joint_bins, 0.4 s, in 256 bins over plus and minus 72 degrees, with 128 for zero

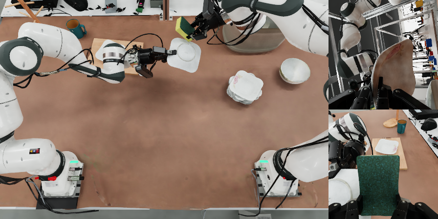R joints 23 11 4 -111 59 138 -94, 569 -102 313, 12 72 -68, 99 -16 0, 54. L joints 5 51 -42 -106 -98 104 -101, 469 -31 292, -14 -92 37, 17 -39 -91, 10. Camera -92 7 1032, 36 1 -93, 0 -100 -1

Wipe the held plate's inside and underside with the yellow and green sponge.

125 127 126 131 126 122 129 39 128 122 129 126 130 132 129 1
